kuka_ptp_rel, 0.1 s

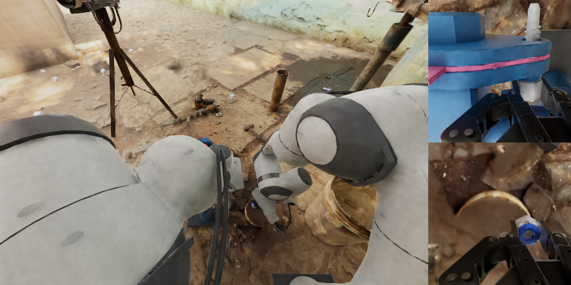R joints 16 34 0 -143 103 163 -31, 351 -213 90, 4 32 -95, 84 50 21, 30. L joints -76 31 30 -134 -32 161 -114, 387 -15 174, 6 3 -100, -100 -4 -7, 29. Camera 60 -12 919, 64 1 -76, 1 -100 -1

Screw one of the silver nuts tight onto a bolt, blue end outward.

R: PTP_REL {A1 -1.78, A2 0.62, A3 -0.31, A4 1.16, A5 -1.73, A6 -4.34, A7 -0.54}
R: GRIP(0.3)
L: GRIP(0.0)
